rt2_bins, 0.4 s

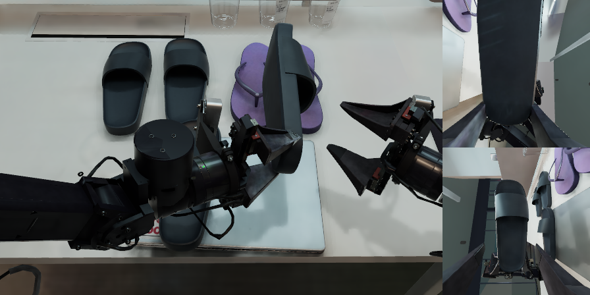R 273 -161 212, 61 80 -1, -2 0 -100, 86. L 234 -78 213, 46 -88 -14, 0 -15 99, 63. Camera -119 12 674, 62 -1 -79, 0 -100 1

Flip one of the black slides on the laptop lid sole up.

0 157 114 138 129 127 112 0 124 131 114 177 133 123 190
